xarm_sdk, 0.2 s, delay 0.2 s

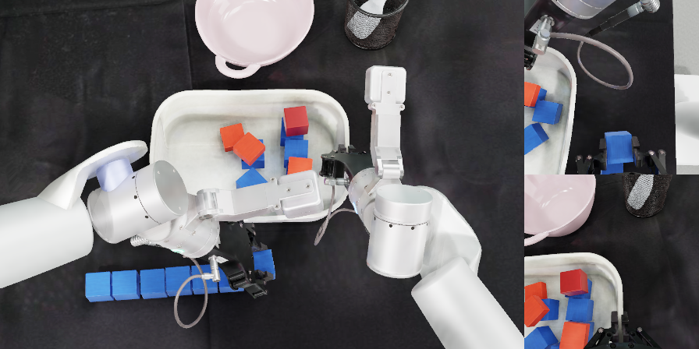R 505 -114 64, 65 8 -76, -4 -99 -14, 4. L 359 10 85, -3 -48 -88, -99 -13 10, 30. Camera 91 22 1110, 35 -2 -94, -6 -100 0
right.set_servo_cartesian([504.7, -113.8, 64.1, -169.2, -39.6, -9.3])
right.set_gripper_position(48)
left.set_servo_cartesian([358.7, 10.3, 85.4, 173.2, -28.0, -79.5])
left.set_gripper_position(357)

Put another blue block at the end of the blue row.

right.set_servo_cartesian([504.8, -113.7, 64.1, -169.2, -39.6, -9.3])
right.set_gripper_position(0)
left.set_servo_cartesian([358.5, 12.7, 57.1, 173.5, -27.9, -85.9])
left.set_gripper_position(0)
